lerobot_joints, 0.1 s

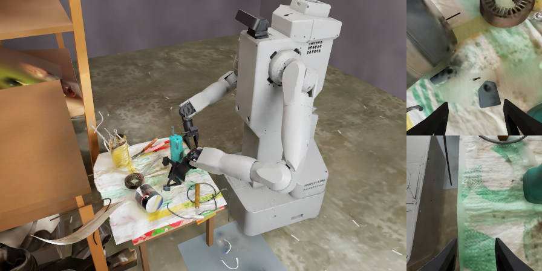R joints 13 -41 17 113 12 -16 68, 349 -160 99, 0 65 -76, 100 0 0, 38. L joints 29 39 -68 -100 70 30 -38, 546 44 78, 60 -26 -76, -40 -92 -1, 58. Camera 821 1257 1197, -29 -77 -56, -94 35 0
{"right_j1.pos": 13.2, "right_j2.pos": -41.5, "right_j3.pos": 16.6, "right_j4.pos": 112.5, "right_j5.pos": 12.1, "right_j6.pos": -15.8, "right_j7.pos": 67.9, "right_grip.pos": 42, "left_j1.pos": 29.3, "left_j2.pos": 39.2, "left_j3.pos": -67.7, "left_j4.pos": -100.1, "left_j5.pos": 70.3, "left_j6.pos": 29.8, "left_j7.pos": -38.2, "left_grip.pos": 64}

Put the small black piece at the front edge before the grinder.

{"right_j1.pos": 13.5, "right_j2.pos": -42.6, "right_j3.pos": 15.7, "right_j4.pos": 112.0, "right_j5.pos": 11.4, "right_j6.pos": -14.9, "right_j7.pos": 68.7, "right_grip.pos": 47, "left_j1.pos": 28.9, "left_j2.pos": 38.6, "left_j3.pos": -68.5, "left_j4.pos": -99.1, "left_j5.pos": 70.1, "left_j6.pos": 29.3, "left_j7.pos": -37.2, "left_grip.pos": 64}
